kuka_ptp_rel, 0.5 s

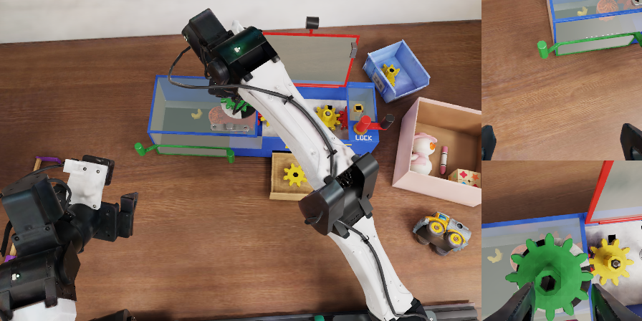R joints 35 142 154 -83 21 44, 470 6 193, 44 -11 -89, -22 -98 1, 40. L joints 14 47 45 -48 20 21, 247 250 215, 67 -18 -72, -25 -97 1, 84. Camera 28 23 885, 37 -1 -93, -5 -100 -1

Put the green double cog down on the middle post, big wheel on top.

R: PTP_REL {A1 0.09, A2 -0.33, A3 -0.89, A4 0.54, A5 0.21, A6 0.07}
R: GRIP(40.1)
L: GRIP(85.1)
